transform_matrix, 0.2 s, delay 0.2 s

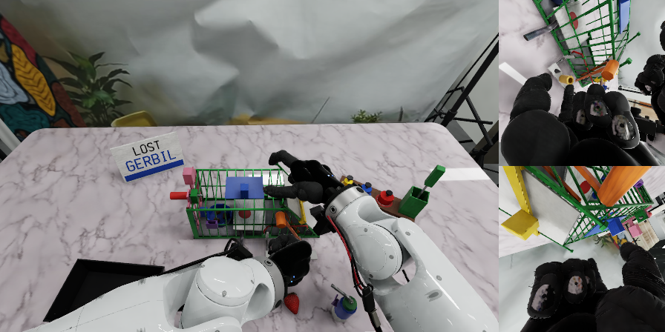R 526 -62 186, 18 90 -40, -98 13 -13, 58, tips -18 -113 202, -18 -187 198, 4 -124 127, 12 -119 122, 28 -129 114. L 393 -66 79, 47 26 -85, 45 -89 -3, 30, tips -28 135 186, -28 174 185, -11 135 117, 3 131 110, 8 131 91. Camera 160 -9 615, 69 1 -73, 2 -100 1
right matrix: 0.062 -0.983 0.175 0.526 -0.419 0.134 0.898 -0.062 -0.906 -0.129 -0.404 0.186; gripper: 0.058; thumb: -0.018 -0.113 0.202; index: -0.018 -0.187 0.198; middle: 0.004 -0.124 0.127; ring: 0.012 -0.119 0.122; little: 0.028 -0.129 0.114
left matrix: 0.763 0.449 0.465 0.393 0.367 -0.893 0.260 -0.066 0.532 -0.028 -0.846 0.079; gripper: 0.030; thumb: -0.028 0.135 0.186; index: -0.028 0.174 0.185; middle: -0.011 0.135 0.117; ring: 0.003 0.131 0.110; little: 0.008 0.131 0.091

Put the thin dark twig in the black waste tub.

right matrix: 0.020 -1.000 -0.015 0.532 -0.282 -0.020 0.959 0.053 -0.959 -0.015 -0.282 0.215; gripper: 0.042; thumb: -0.010 -0.121 0.200; index: -0.012 -0.180 0.197
left matrix: 0.921 0.105 0.375 0.414 0.094 -0.994 0.047 -0.002 0.378 -0.008 -0.926 0.054; gripper: 0.028; thumb: -0.027 0.136 0.186
